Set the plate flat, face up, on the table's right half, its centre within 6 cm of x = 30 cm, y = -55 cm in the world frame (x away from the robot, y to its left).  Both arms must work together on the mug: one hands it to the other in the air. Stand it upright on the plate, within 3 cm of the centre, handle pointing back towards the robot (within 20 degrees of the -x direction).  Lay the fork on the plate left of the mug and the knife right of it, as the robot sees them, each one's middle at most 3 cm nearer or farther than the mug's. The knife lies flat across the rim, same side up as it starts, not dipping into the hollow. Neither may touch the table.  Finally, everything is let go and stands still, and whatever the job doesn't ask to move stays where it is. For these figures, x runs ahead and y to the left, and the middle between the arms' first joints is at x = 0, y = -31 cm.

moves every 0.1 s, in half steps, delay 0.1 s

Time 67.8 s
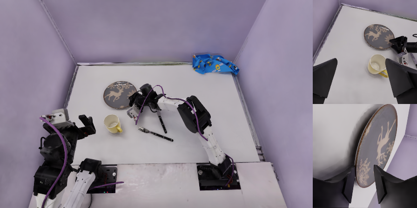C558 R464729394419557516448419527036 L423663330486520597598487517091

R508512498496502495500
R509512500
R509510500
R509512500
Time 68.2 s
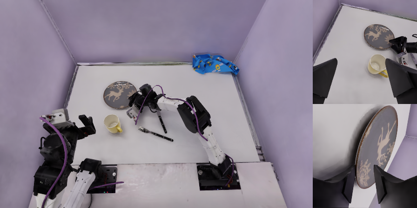C558 R464729394420557515448419528036 L423663330486520597598487517091

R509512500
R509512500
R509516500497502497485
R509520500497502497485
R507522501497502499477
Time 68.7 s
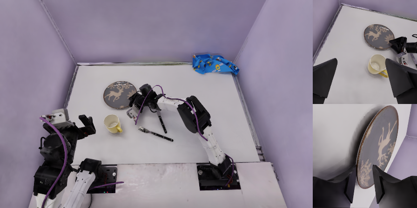C558 R464729394420558515448420528032 L423663330486520597598487517091

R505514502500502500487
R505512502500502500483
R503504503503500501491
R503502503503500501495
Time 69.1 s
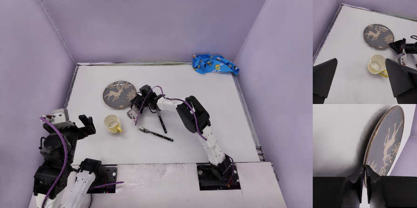C558 R464732393421559514447421530006 L423663330486520597598487517091

R505504502
R505504502
R505492502502500504496
R506480504504500505496
R505450506507500510496
R506420508509500516496
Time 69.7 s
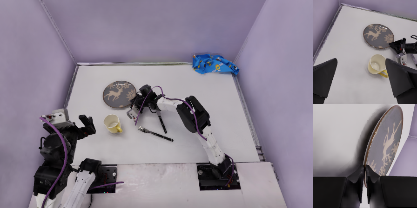C558 R464731393420559515447420530005 L423663330486520597598487517091

R510394508512502521496
R512368508514502526496
R525366497516510526497
R535362495519516527497
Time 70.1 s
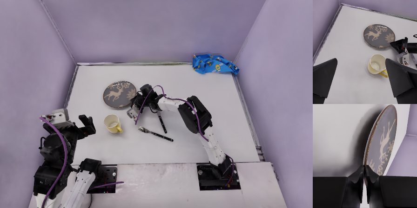C558 R465728392419557516449420531004 L423663330486520597598487517091

R559370488523530527497
R574374488527542525497
R587382488531554525497
R590384489533560524497
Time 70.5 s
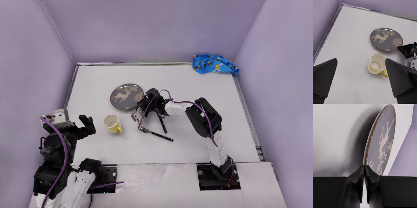C558 R477726385423559525453422540004 L423663330486520597598487517091

R592390489535564523497
R593392492535566523497
R599394494535570523497
R604396496535572523497
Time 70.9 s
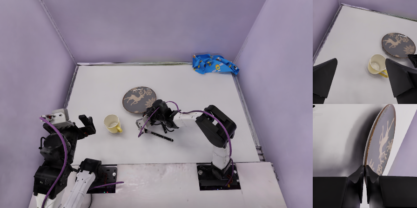C558 R492725375434561544460422549004 L423663330486520597598487517091

R609400498535574523497
R613402496535574523497
R615404496535576523497
R616406493536576521497
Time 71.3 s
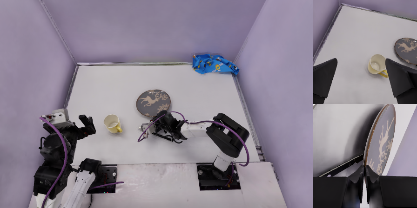C558 R508725367452562562472422556004 L423663330486520597598487517091

R618412489535578519497
R625420484534580517497
R633432478531582514497
R642442474529582511497
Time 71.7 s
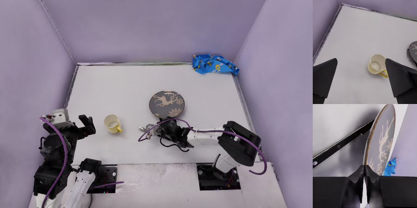C558 R520722362468558575487419557004 L423663330486520597598487517091

R647452470528582507497
R651458465526582504497
R642470468524576500497
R633478469521570497497
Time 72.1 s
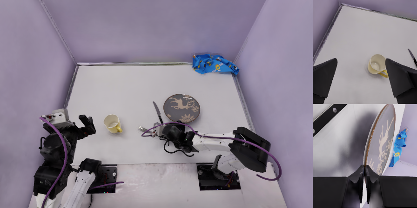C558 R537720354492557582509418557004 L423663330486520597598487517091

R613490479518558496497
R595498487516546492497
R573506497515534495497
R560514506515526493497
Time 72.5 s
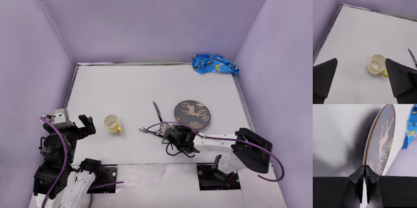C558 R547724349507560580523422557004 L423663330486520597598487517091

R553522509511520491497
R545530512508516494497
R544532509505514496497
R539530504502510495497
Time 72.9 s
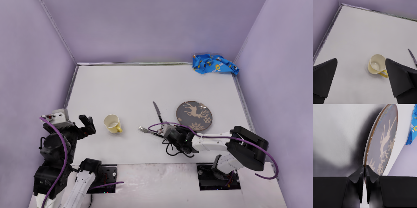C558 R549728349511559580526421555004 L423663330486520597598487517091

R535522499500508496497
R533518496499506494497
R533516496497506495497
R532516494497506493497
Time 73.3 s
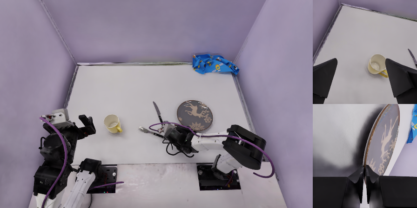C558 R549729351512558581528420553004 L423663330486520597598487517091

R534516493497506493497
R534516493497506493497
R534516493497504493497
R534516493497506493497
R534516493497506493497
R532516494497506493497
R534516493497506493497
R534516493497506493497
R534516493497504493497
R534514493497504493514
R535510495497504493506
R536502497497506493526
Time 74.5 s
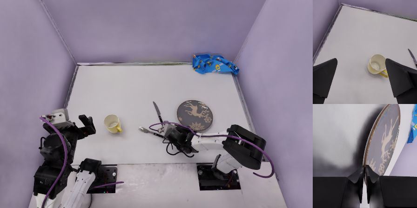C558 R550729350511559580529421554009 L423663330486520597598487517091

R537490503500506491518
R527482487502506490519
R516478473502504490505
R504470456502504490500
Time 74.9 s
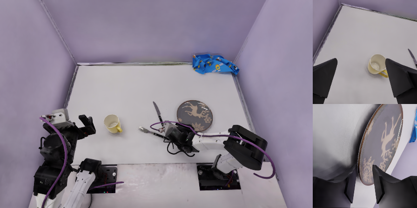C558 R551729350512560579529422555032 L423663330486520597598487517091

R497458451503506492500
R508420459506510493500
R518388467506512493500
R518384487499522498500
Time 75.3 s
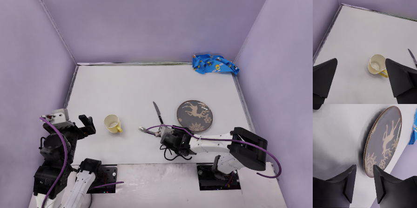C558 R544723343509562578529424558034 L423663330486520597598487517091

R511398499493528503500
R493450519475538512500
R477494531459546521500
R461526540448552531500
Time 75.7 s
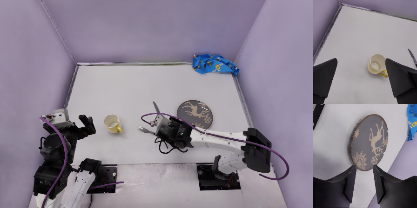C558 R537707345510566575544430556034 L423663330486520597598487517091

R448536539446554540500
R436536534445554547500
R431534532445554552500
R428532531443554553505
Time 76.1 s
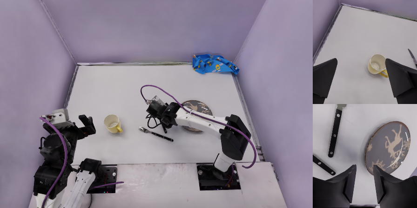C558 R527709354511581557568452555034 L423663330486520597598487517091

R427532529441554554505
R445544514449544543500
R461556502456536533500
R487558486468522517500
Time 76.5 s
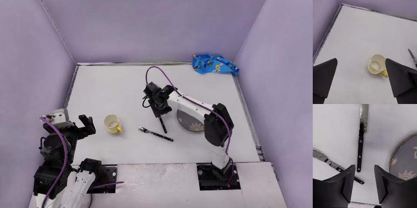C558 R513715364496594533591490540039 L423663330486520597598487517091

R495550489480512509500
R502530495491508504500
R509516500496506502500
R515516500
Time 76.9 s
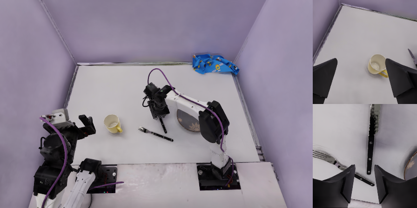C558 R509721362492597524594499535039 L423663330486520597598487517091

R521516497497504497500
R521516497496504495500
R522516496496504495500
R524516495496504495500
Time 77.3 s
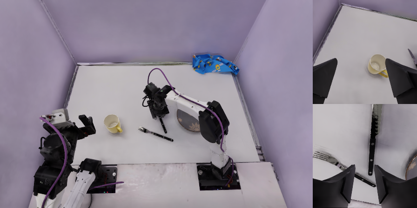C558 R508721362491597524594500535039 L423663330486520597598487517091

R524516495496502495500
R524516495496502495500
R524516495497502493500
R524516495497502493500
R525516497497502493500
R525516497497502493500
R529526500497504493500
R533536505497504493500
R538558511497506493500
R545574517497506493500
R540576515497504493500
R534566511497502495500
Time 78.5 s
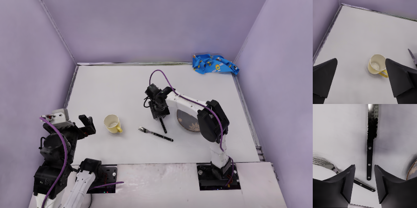C558 R510726364491597524595501532039 L423663330486520597598487517091

R523552507
R520546504
R521542502
R523540498497500495500
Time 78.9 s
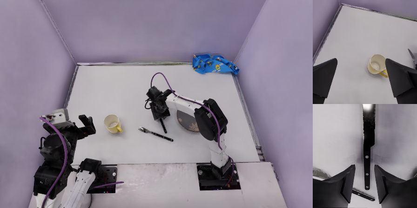C558 R511732365491597524595501531039 L423663330486520597598487517091

R527530496497500493500
R527524496497500493500
R526520495497498493500
R528520494495500494500
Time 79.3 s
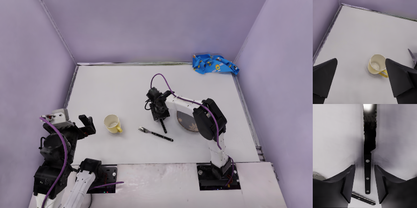C558 R510734365491596525595501531039 L423663330486520597598487517091

R528520494495500494500
R530520493495500494500
R530520493497500493500
R530520493497500493500
R530520493496500491500
R529518496497500493500
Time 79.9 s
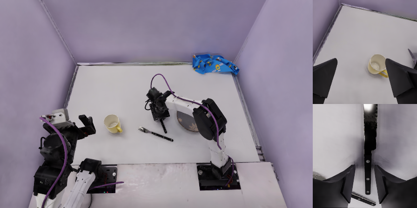C558 R510734365490596525595502531039 L423663330486520597598487517091

R529518496497500493500
R529518496497500493500
R529518496496500491500
R533520496496500491489
R536522497496500491489
R535522495495500494464
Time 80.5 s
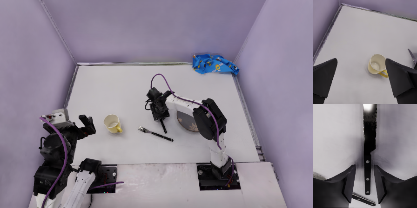C558 R511734366491596525595501531033 L423663330486520597598487517091

R530522493495498494471
R526522490495498494483
R524522489495498494489
R524522489495498494489
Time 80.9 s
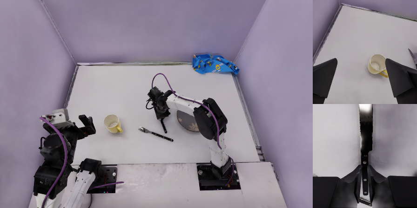C558 R512734366491596525595501531013 L423663330486520597598487517091

R524522489495498494489
R520504491495498494490
R518486492495496494490
R511446495495496494490
R506404499495496494490
R528388503497502495490
R554390504498506496490
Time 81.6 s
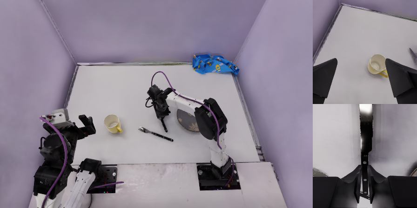C558 R512731366492597523595500532013 L423663330486520597598487517091

R615426491496512495490
R655440492496516495490
R677454491499518498490
R677464491501518497490
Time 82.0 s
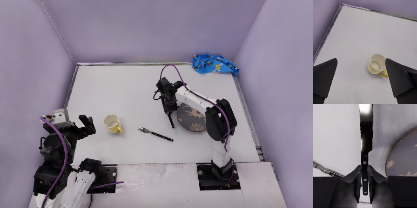C558 R526720368495597523597500524013 L423663330486520597598487517091

R668472493502516499490
R661476496503514501490
R658476498505512502490
R657478501505512502490
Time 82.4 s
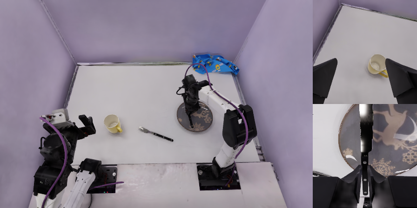C558 R555718367499598521600499509013 L423663330486520597598487517091

R632490499505506502490
R609504498504504500490
R566530494
R537546494504494500490
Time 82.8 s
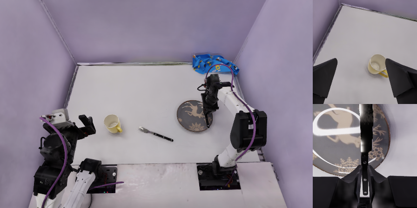C558 R577718367502598521600499498013 L423663330486520597598487517091

R511542499507492501490
R505532506510492502490
R501514513510494502490
R501504513509496500490
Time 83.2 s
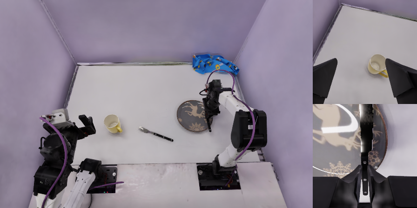C558 R579725365501598520600499501013 L423663330486520597598487517091

R503496507506498499490
R503496503
R504498498
R504498498
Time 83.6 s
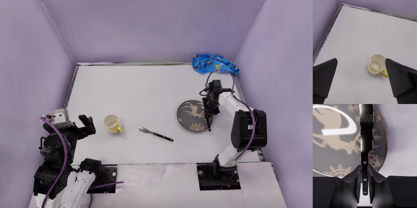C558 R579726367500597524600499501013 L423663330486520597598487517091

R503498497
R503496497
R503496497
R503496497
R503496497
R503496497
R503496497
R502496499
R503494501
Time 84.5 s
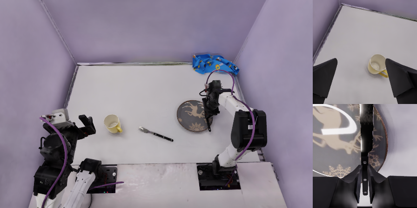C558 R579727366500597523600499502013 L423663330486520597598487517091

R501494502
R501494502
R500496504
R501498506
R501502511
R500508515
R501510517
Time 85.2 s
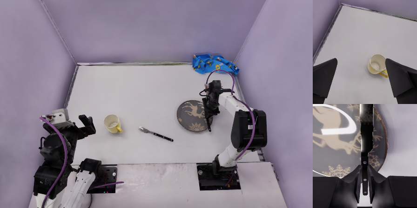C558 R580727367500597524600499502013 L423663330486520597598487517091

R501510517
R500510513498500501516
R501506511500500500516
R501502511501500502514
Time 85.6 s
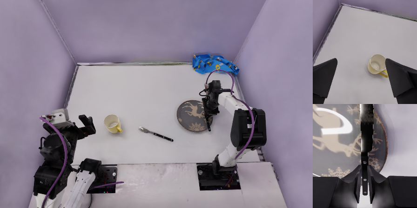C558 R580728367500597524600499502013 L423663330486520597598487517091

R501500513
R501500511
R500500509
R498500510
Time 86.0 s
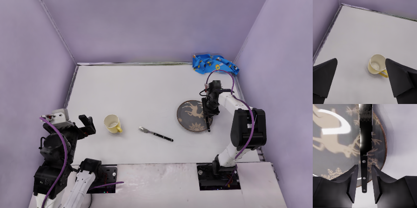C558 R580728368500597524600499502027 L423663330486520597598487517091

R498488510
R498478510
R498442510
R498410510
R477390497500490500500
R454388477500480500500
R405424442496456500500
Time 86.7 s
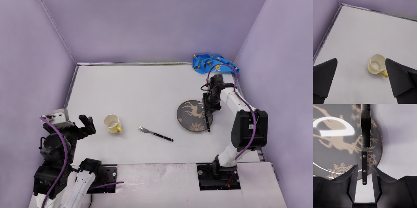C558 R579717370500597526600499503027 L423663330486520597598487517091

R367460421493436499500
R341488408491422500506
R341504404490420498506
R346512406492422497507
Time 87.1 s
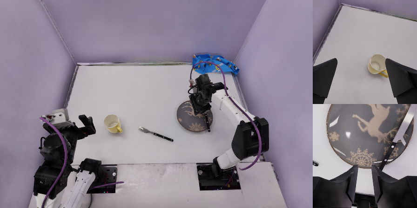C558 R562710363493596527595499530028 L423663330486520597598487517091

R349510411494424496500
R350508413495424498500
R348510418495422498500
R351512430497426499505
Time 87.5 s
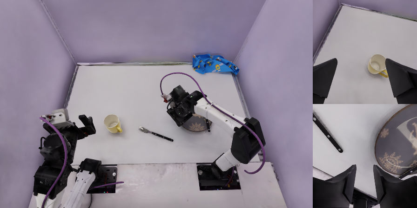C558 R537711349484597519574499568035 L423663330486520597598487517091

R353510438498428501505
R390528456501448502500
R420548475502464504500
R457552493502482504500
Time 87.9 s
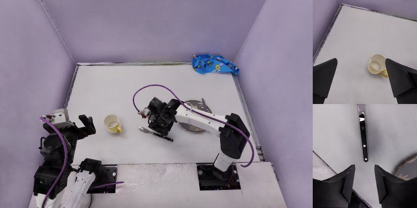C558 R515715337480597510543499590040 L423663330486520597598487517091

R478552501501492502500
R487536500
R489522501
R491512500
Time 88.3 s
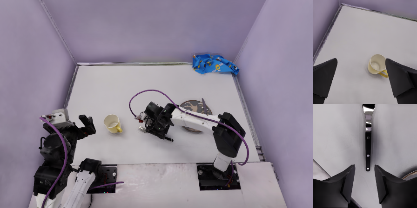C558 R511721336478597510536499593040 L423663330486520597598487517091

R493512499
R496512495
R496512495
R497512495
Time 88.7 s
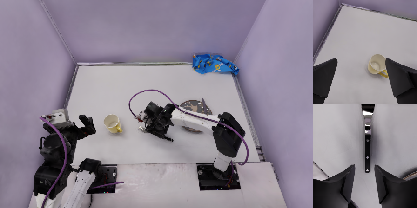C558 R510721337477597510536499593040 L423663330486520597598487517091

R497512495
R497512495
R497512495
R497512495
R497510495
R498506496
R498502496
hold
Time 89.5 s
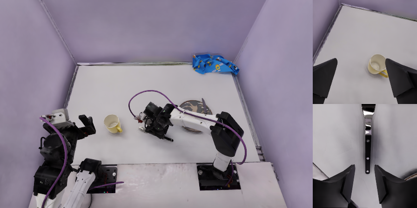C558 R510723337478597509536499593040 L423663330486520597598487517091

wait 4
R498510501
R498522505
R498540510500502500500
R499556516
R496552515
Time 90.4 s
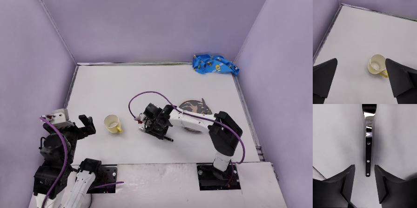C558 R510726337479597509536500593040 L423663330486520597598487517091

R493542514
R493530514
R495526513
R497522512
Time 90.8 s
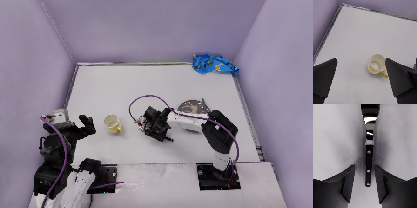C558 R510733337479597508536500593040 L423663330486520597598487517091

R500518509
R500512509
R500512509
R500512509
R500512509
R500512509
R500512509
R500512509
R500512509
R500512509
R500512509
R500512509
R500512509
R500512509
R501512513501502502489
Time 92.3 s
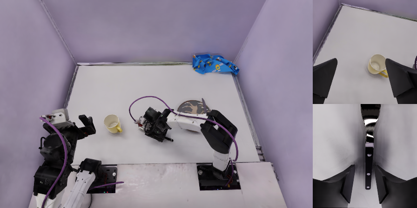C558 R510735337479597508536500593040 L423663330486520597598487517091

R504512518501502502489
R503512516501502502463
R502512510498502501471
R503514505497502499483
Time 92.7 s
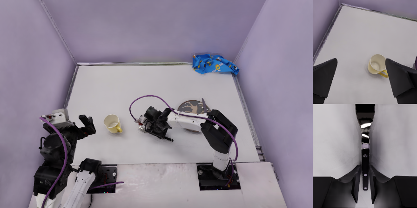C558 R510734339478597510536499593015 L423663330486520597598487517091

R503514503497502499489
R503512503497502499489
R503514503497502499489
R503496503
R503480503
R503442503
R503404503
R514388516500516500490
